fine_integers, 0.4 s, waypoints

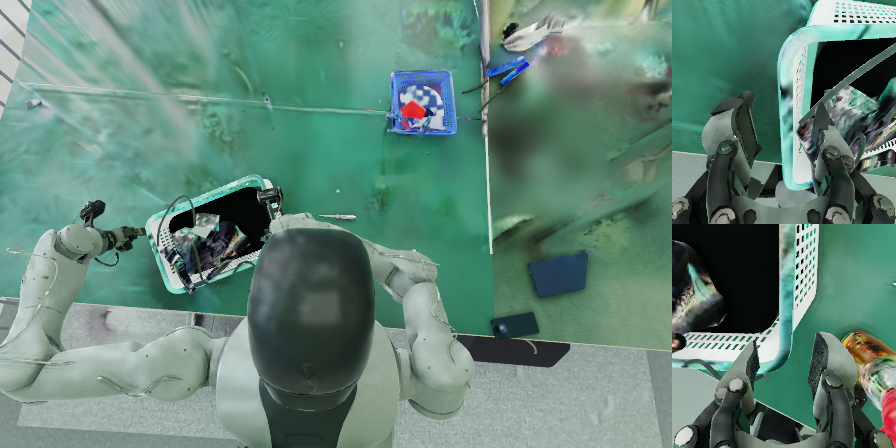R 378 147 172, 29 30 -91, 39 -90 -18, 46. L 329 576 172, 38 -17 -91, 45 -83 34, 46. Camera 41 -39 1330, 30 1 -95, 6 -100 1
37822,14656,17224,-27967,-5199,-5041,4594,32860,57631,17240,27288,7620,4719,4634

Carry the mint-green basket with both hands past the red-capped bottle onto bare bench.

37953,14547,17626,-28030,-5131,-5228,4720,32849,57670,17510,27301,7573,4792,4710
